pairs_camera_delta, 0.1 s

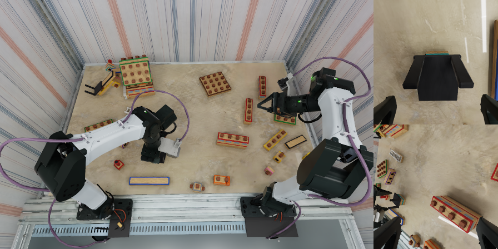R 284 -60 751, -66 5 75, 74 16 65, 69. L -119 109 822, 1 49 87, -19 86 -48, 79. Camera 845, -1 -49 -87

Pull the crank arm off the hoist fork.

R: grip=+1 | L: position x=+2 y=+4 z=+13 rotation rx=+0.5 ry=+0.4 rz=-0.3 grip=+1
